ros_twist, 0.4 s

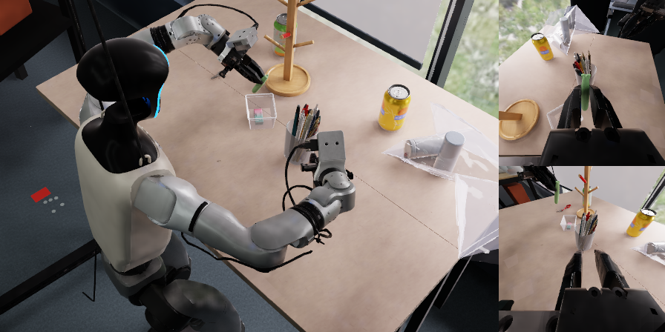R 349 -144 171, 44 81 -40, 88 -48 -1, 18. L 378 100 193, 38 -77 -51, -89 -45 1, 11. Camera -222 -687 1069, 37 52 -77, 81 -58 0

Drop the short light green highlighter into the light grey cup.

right_twist: {linear: {x: 0.000, y: -0.001, z: -0.001}, angular: {x: 0.00, y: 0.00, z: 0.00}}
right_gripper: {position: 0.018}
left_twist: {linear: {x: 0.000, y: 0.000, z: 0.000}, angular: {x: 0.00, y: 0.00, z: 0.00}}
left_gripper: {position: 0.000}
